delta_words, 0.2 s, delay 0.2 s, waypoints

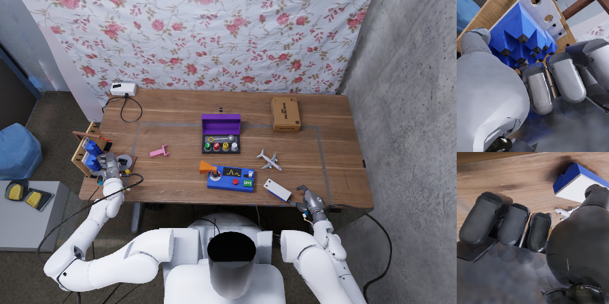R 341 1231 447, -40 87 28, -58 0 -82, 64, tips -67 -127 230, -64 -205 232, -21 -142 134, -1 -145 130, 17 -145 120. L -615 1183 585, -98 2 20, 20 0 98, 50, tips -81 138 217, -82 203 217, -35 150 115, -16 152 116, 7 158 113. Camera 1306, 2 87 49, 100 -2 0

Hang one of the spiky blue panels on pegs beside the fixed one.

R away 1 open 3t500500500i500501500m500500500r500500500l500500500 L left 8 tipleft 1 close 26t500500500l500500500
